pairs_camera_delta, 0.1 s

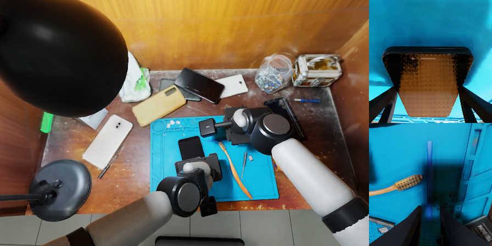R 143 37 630, -5 37 93, -13 -92 37, 21. L 33 128 608, -6 5 100, -97 22 -7, 69. Camera 635, -1 -37 -93

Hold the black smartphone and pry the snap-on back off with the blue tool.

R: position x=-1 y=+4 z=+7 rotation rx=+0.2 ry=-0.4 rz=+0.3 grip=+1 | L: position x=+4 y=-3 z=+1 rotation rx=+0.4 ry=+0.8 rz=+1.9 grip=-20
